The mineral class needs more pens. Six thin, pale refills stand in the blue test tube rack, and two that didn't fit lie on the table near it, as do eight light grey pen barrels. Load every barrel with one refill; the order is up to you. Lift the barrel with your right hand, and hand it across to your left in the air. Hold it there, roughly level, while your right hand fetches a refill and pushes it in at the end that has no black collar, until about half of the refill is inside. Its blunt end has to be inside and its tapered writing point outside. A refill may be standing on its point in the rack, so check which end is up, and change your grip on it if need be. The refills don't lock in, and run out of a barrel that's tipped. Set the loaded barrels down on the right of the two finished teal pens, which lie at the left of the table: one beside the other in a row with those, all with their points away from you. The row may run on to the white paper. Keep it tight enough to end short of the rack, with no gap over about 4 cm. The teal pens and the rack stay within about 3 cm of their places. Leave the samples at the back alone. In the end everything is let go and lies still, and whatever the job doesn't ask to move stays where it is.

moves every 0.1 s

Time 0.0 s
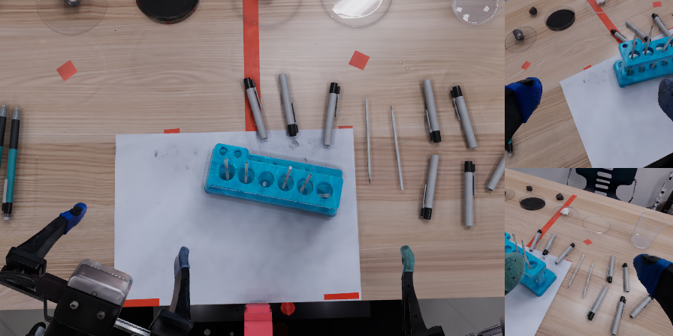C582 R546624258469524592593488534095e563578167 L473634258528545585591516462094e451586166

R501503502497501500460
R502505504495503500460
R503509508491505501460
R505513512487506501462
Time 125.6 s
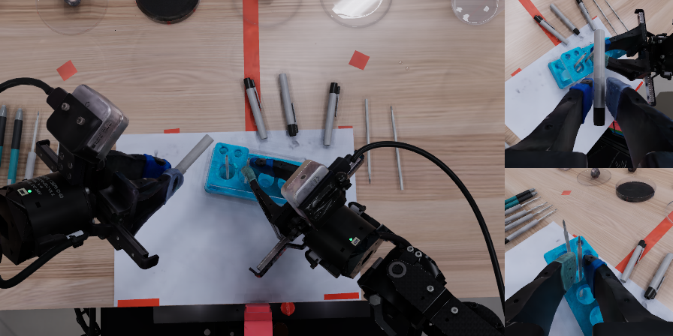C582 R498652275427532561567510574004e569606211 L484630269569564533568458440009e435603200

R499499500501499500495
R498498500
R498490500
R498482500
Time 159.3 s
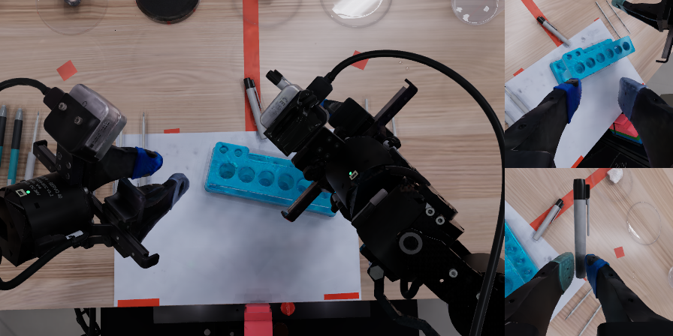C582 R516643288472573563561463570009e571605218 L484629269568564535569459440029e431600200

R493492500509483496492e509494500
R492492500509482496492 L501501498
R493494499508482495492 L501501498
R492492500509482496492 L501501498
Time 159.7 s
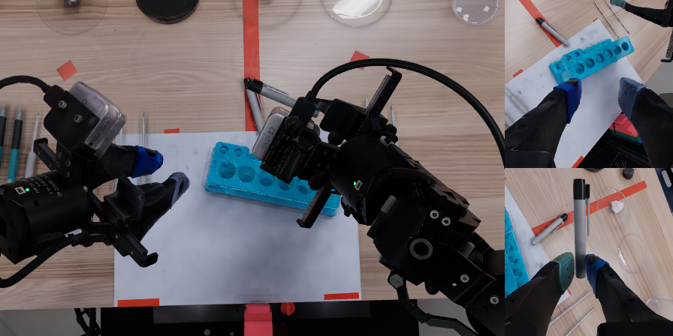C582 R513641288461567563543453577009e574603219 L484629269569564534568458440029e431600201

R492492500509482496492 L501501498
R492493500509483495492
R492492501509483495492
R493494500508482495492
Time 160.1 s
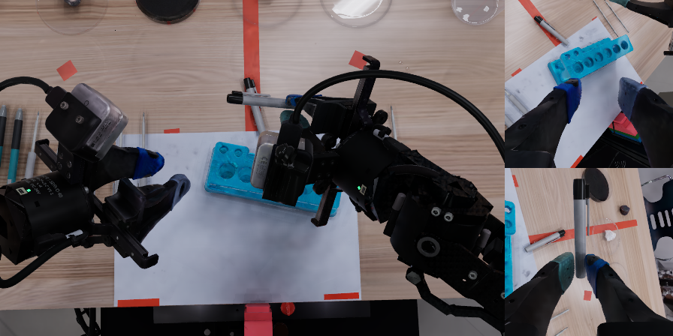C582 R508637288447561559517439577009e578599223 L484629269569564533568458440029e431600201

R494493500509483495492
R494494500509483495492
R493494500508482496492
R494494501508483495492
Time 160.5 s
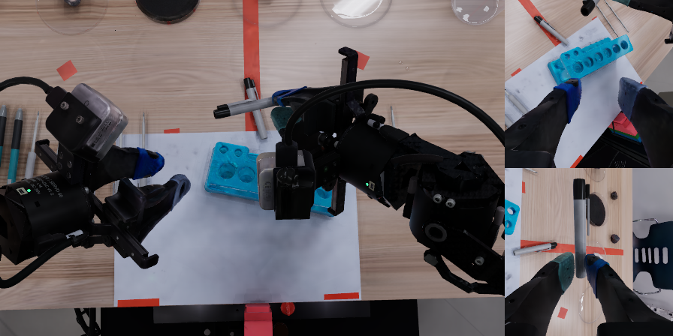C582 R505634287437557553497430572009e580596226 L484629269569564533568458440029e431600201

R494494501509483495492
R493493500508482495492
R494494500508483495492
R494493501509483496492
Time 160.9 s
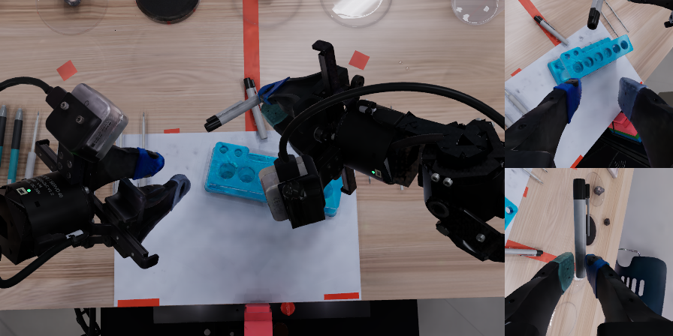C582 R501631287427554541474422556009e581593232 L484629269569564533568458440029e431600201

R494494500508483495492
R489495495508484495492
R483494490508485496492
R480497483504490498492
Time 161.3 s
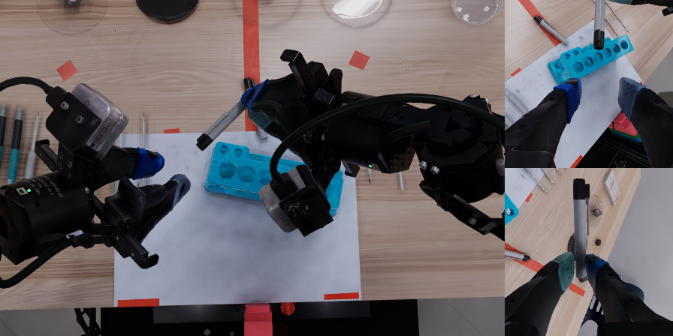C582 R497629285423555532458419541009e581592236 L484629269569564533568458440029e431600201

R482497483502496500492
R485499483
R488501484
R490501488
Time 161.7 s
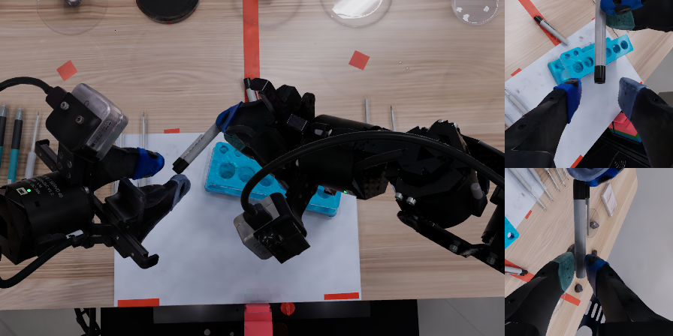C582 R492628280422555531458418538009e579593236 L484629269569564533568458440029e431600201

R491500490
R493501491
R494501491
R494501491e499500502
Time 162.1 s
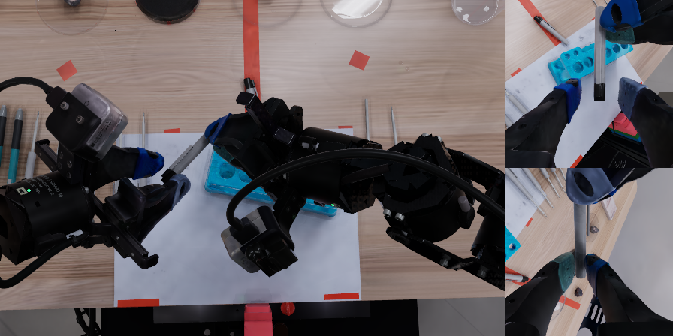C582 R490629277422555531457418539009e578594236 L484629269569564533568458440029e431600201

R493501492e498500503
R494499493
R496497497
R497498498
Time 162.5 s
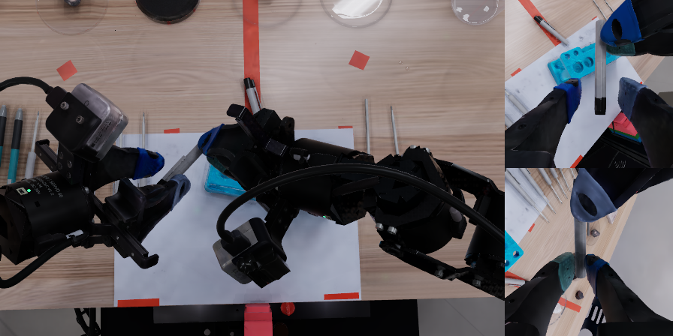C582 R488629275422555531457418538009e578594236 L484629269569564533568458440029e431600201

R498500499
hold
hold
R499499498
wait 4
L501499502500500501488
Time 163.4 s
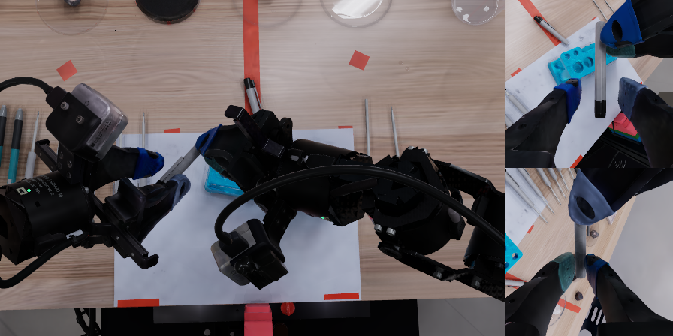C582 R488628275422555530457418538009e578595236 L484629269569564533568458440027e431600201

L502498504500500500488
L502498504501500500475
L501499502501500500481
L500500501500500500491
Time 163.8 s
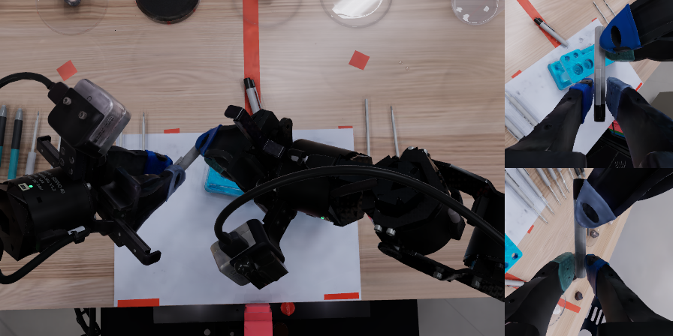C582 R488628275422555531457418538009e578595236 L485629270569564533568458440009e431600202

L500500501500500500491
R500500500500499499516 L500500501500500500491
R501500500500499499516
R509496500500500500512
R516491500
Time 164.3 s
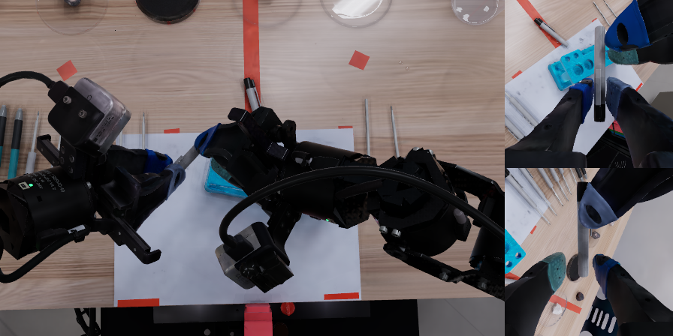C582 R490628274422556529457419539024e579593235 L485629270569564533568458440009e431600202

R527490503499503501490
R533488503498506502490
R529492502498506501494
R519501501495509503500
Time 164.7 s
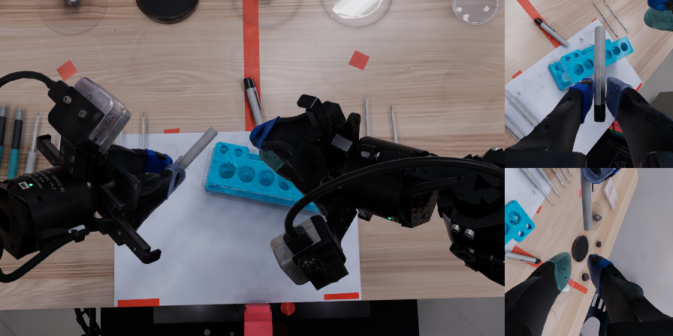C582 R500624276423555533460419543014e587587231 L484629270569564533568458440009e431600202

R514509502492515505500
R515514503491518504500
R514514502491517504500
R514514502491517505500
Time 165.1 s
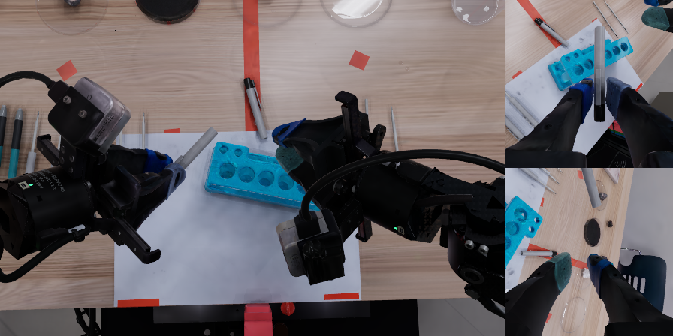C582 R505628277428554545481423561014e588588226 L484629270569564533568458440009e431600202

R514515502491517505500
R515515503490518504500
R515515503490518504500
R514514503491517505500
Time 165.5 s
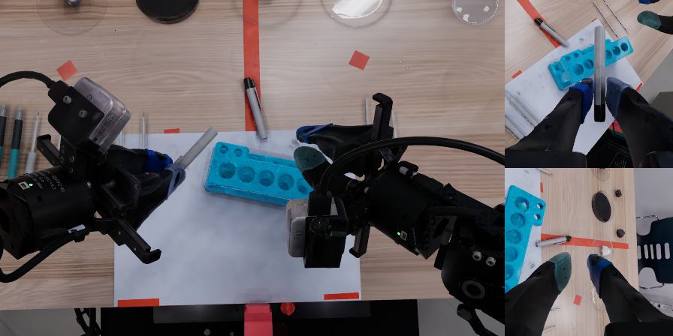C582 R511634278437556555503432573014e588589222 L484629270569564533568458440009e431600202

R514514503491517505500
R514514503491518504500
R513514503491518505500
R513515502491517505500
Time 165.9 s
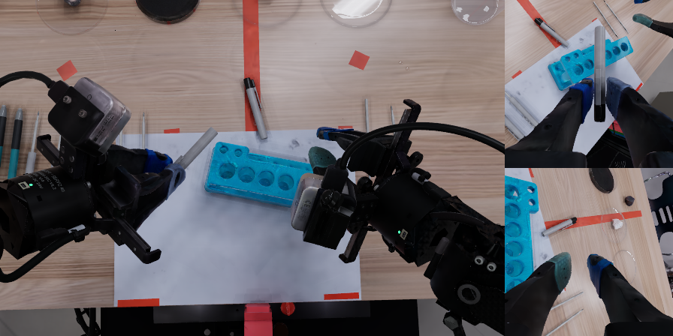C582 R516638279447559561524442577014e587591219 L484629270569564533568458440009e431600202

R514515503491517505500
R514514502491517505500
R514514503491518504500e492510489
R514514503491518504500e491511490
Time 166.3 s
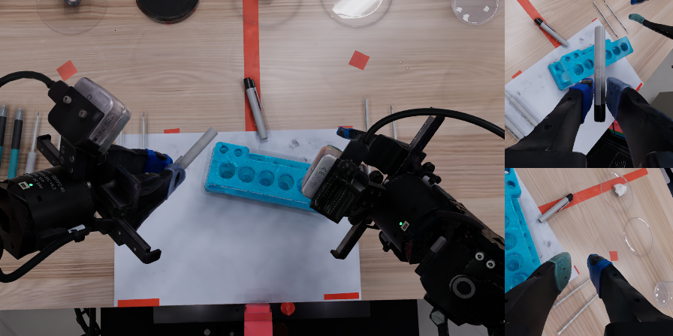C582 R521644281458564565547454575014e585594216 L484629270569564533568458440009e431600202

R513514502491518506500
R514515502491518505500
R514515502491517504500
R513514502491517505500
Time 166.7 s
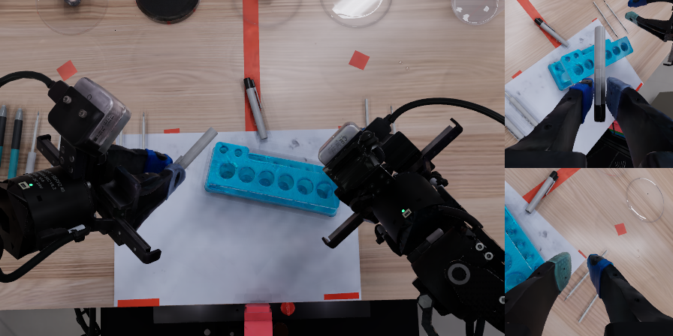C582 R526649282470570565568468566014e582597214 L484629270569564533568458440009e431600202

R513514502491518505500
R512514502491518505500
R511514502491518505500
R510514502491518505500
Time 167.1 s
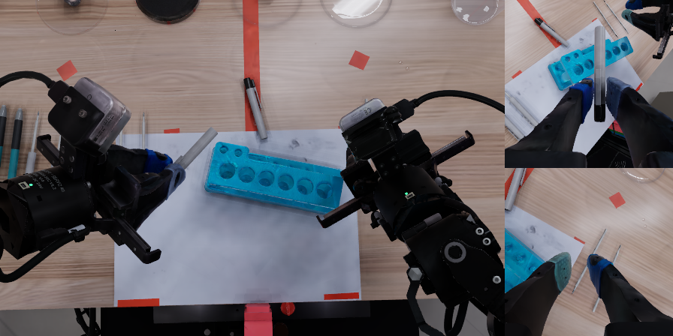C582 R532655283482577561587483547014e577601213 L484629270569564533568458440009e431600202

R509514501491517505500
R509513501492517504500
R509511502493515504500
R506508502495511503500
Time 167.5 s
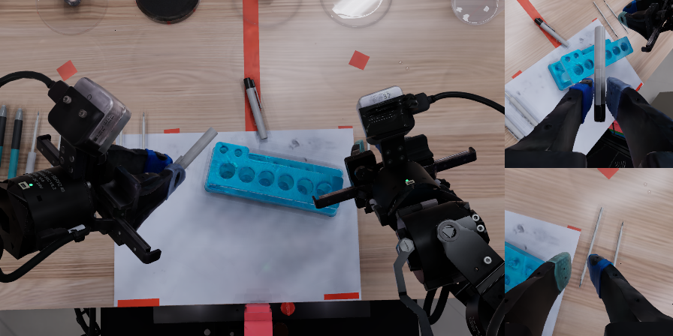C582 R535660282490583555596493528014e573604212 L484629270569564533568458440009e431600202

R507505504496509502500
R505505503496509503500
R506505503496509502500e488507499
R504505502496507502500e488506498
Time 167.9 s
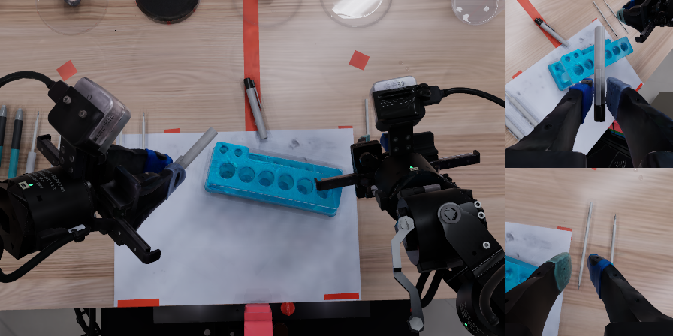C582 R536662283494586551599497516014e570606213 L484629270569564533568458440009e431600202

R503506501497507502500
R504507499496507502500
R503504499497504501500
R502501501
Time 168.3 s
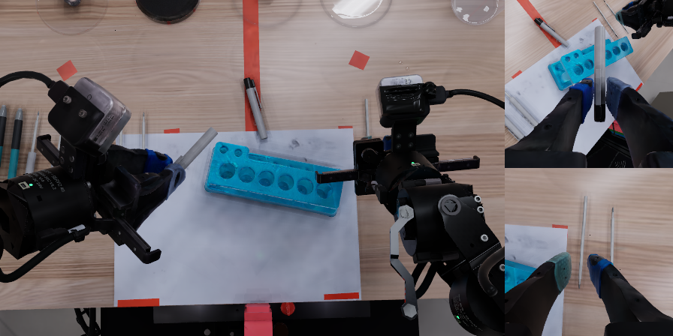C582 R537664283495588548599500510014e567607213 L484629270569564533568458440009e431600202

hold
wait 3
R501509500
R501518500
R500522499
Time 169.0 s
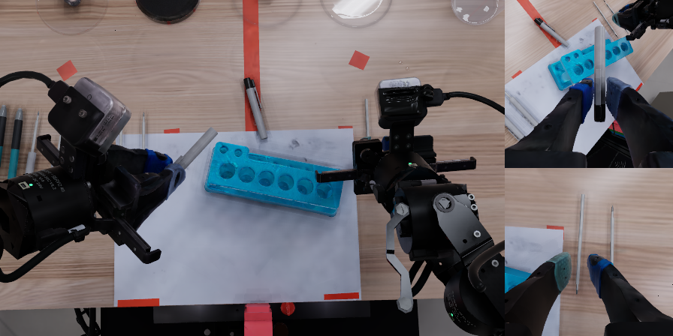C582 R538668283496588548600499509014e566607213 L484629270569564533568458440009e431600202

R499522499
R499515500
R499510499
R499504500501500500486
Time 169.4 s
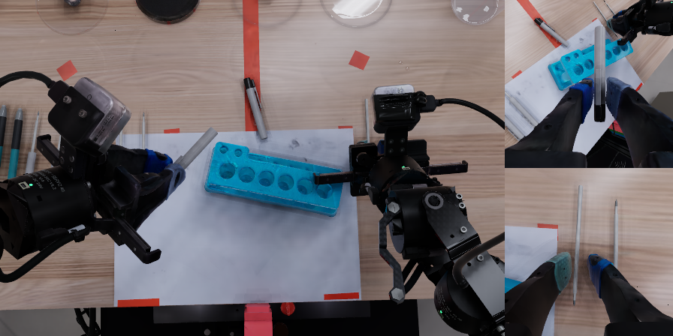C582 R538673284497587549600499509009e564608213 L484629270569564533568458440009e431600202

R499502499500500500486
R499502498
R499502498
R499493498
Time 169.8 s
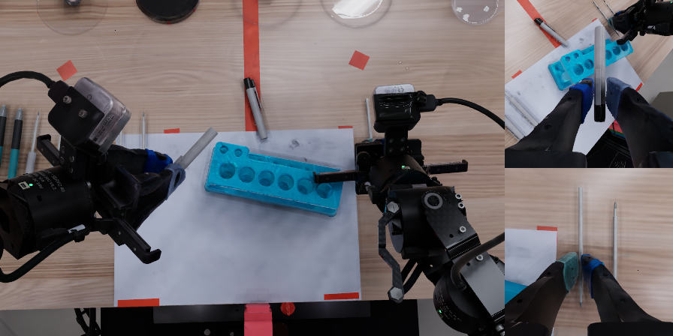C582 R538673284497587548600499509002e564608213 L484629270569564533568458440009e431600202

R498484498500499501500
R498477500504492499499
R499477500507487497499
R497479500509484497499
